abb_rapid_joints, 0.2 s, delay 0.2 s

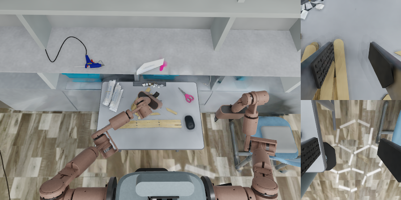R joints -52 65 91 -104 31 138 8, 432 -424 133, 3 0 -100, -1 -100 0, 82. L joints -131 -109 148 -53 -15 60 -19, 614 -26 34, 41 -36 -84, -65 -76 0, 49. Camera 27 51 1311, 42 -2 -91, -1 -100 2
T_ROB_R: MoveAbsJ [-52.4,64.5,90.5,-103.5,30.8,137.9,8.4], vmax, fine, tool0;
T_ROB_R: g_MoveTo 82.0;
T_ROB_L: MoveAbsJ [-131.2,-109.0,148.1,-53.4,-15.1,59.8,-19.2], vmax, fine, tool0;
T_ROB_L: g_MoveTo 49.1;

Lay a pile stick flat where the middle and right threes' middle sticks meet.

T_ROB_R: MoveAbsJ [-52.5,64.2,90.7,-103.5,30.9,137.9,8.3], vmax, fine, tool0;
T_ROB_L: MoveAbsJ [-131.9,-109.8,147.6,-51.1,-14.1,59.1,-21.0], vmax, fine, tool0;
T_ROB_L: g_MoveTo 49.9;
